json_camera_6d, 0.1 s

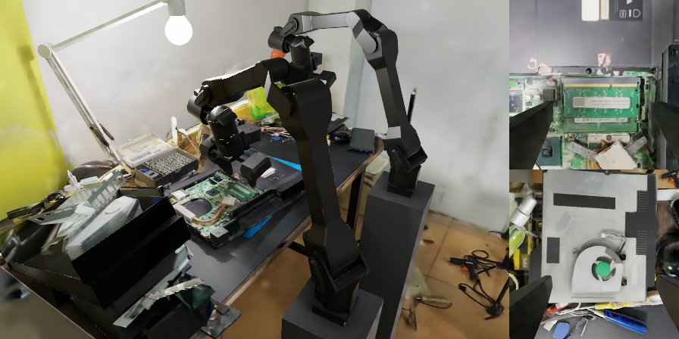R 169 -237 1294, 24 65 72, 81 28 -52, 79. L -33 19 985, 22 71 67, 71 35 -61, 75. Camera 594, 0 -86 -51
{"right": {"position": [0.169, -0.237, 1.294], "rotation": [0.542, -0.703, 0.461, 0.806, 0.280, -0.521], "gripper": 0.079}, "left": {"position": [-0.033, 0.019, 0.985], "rotation": [0.670, -0.608, 0.426, 0.708, 0.352, -0.612], "gripper": 0.075}}

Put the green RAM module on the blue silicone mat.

{"right": {"position": [0.169, -0.237, 1.294], "rotation": [0.542, -0.703, 0.461, 0.807, 0.280, -0.521], "gripper": 0.080}, "left": {"position": [-0.033, 0.025, 0.990], "rotation": [0.673, -0.602, 0.430, 0.708, 0.356, -0.609], "gripper": 0.076}}
